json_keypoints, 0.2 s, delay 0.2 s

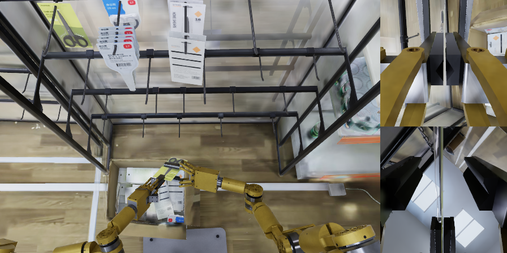R 389 50 518, 30 93 -21, -73 9 -67, 44. L 342 69 572, 59 -39 -70, -74 9 -67, 2. Camera 68 -50 1909, 35 -1 -94, -5 -100 -1
{"right": {"points": [352.0, -61.9, 543.0, 411.9, 46.8, 539.3, 365.2, 52.5, 496.6]}, "left": {"points": [270.4, 116.6, 656.2, 333.5, 70.3, 564.6, 349.6, 68.3, 579.3]}}

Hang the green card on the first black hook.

{"right": {"points": [352.9, -62.0, 543.6, 396.7, 48.7, 525.2, 382.0, 50.5, 511.7]}, "left": {"points": [271.7, 118.9, 655.6, 335.7, 72.5, 564.7, 350.4, 70.7, 578.1]}}
